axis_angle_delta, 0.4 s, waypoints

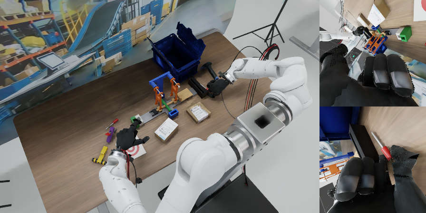R 402 -307 8, 40 1 -91, 2 -100 0, 17, tips -9 -126 188, -7 -160 189, -19 -128 102, 4 -122 105, 16 -120 95. L 317 254 216, -14 -93 -33, 98 -17 8, 68, tips -39 94 196, -38 181 201, -21 118 118, -1 114 120, 10 115 110. Camera -109 453 1187, 43 -31 -85, -58 -81 0

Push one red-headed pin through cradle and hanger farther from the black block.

right position: 0.0 0.2 -0.5; gripper: 0.0; thumb: 0.2 -0.2 -0.1; index: 0.2 0.3 -0.1
left position: 0.0 0.0 0.0; rotation: -0.39 0.85 0.36 0.1; gripper: 7.0; thumb: 0.1 0.0 0.0; index: 0.1 -0.1 0.0
